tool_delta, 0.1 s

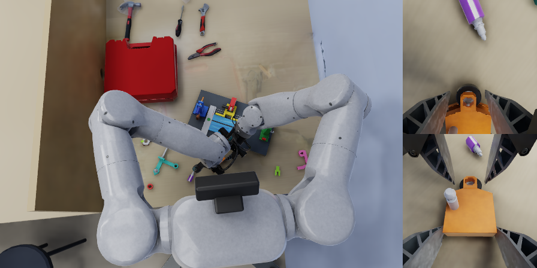R 82 1043 237, -49 77 -41, -63 1 78, 52. L 36 1034 199, 0 100 0, -64 0 77, 41. Camera 1057, 0 95 30, 100 0 0

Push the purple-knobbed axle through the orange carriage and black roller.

R500500500500500500459 L518501478500500500502
